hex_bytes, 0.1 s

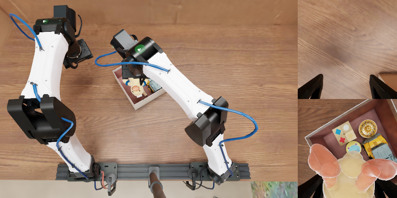R -41 626 316, -10 96 26, 99 8 8, 61. L -273 623 369, -16 97 19, 86 4 50, 61. Camera 791, 2 95 31, 100 -2 0

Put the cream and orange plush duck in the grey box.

8048017FA8008008007A2807802802800800800581
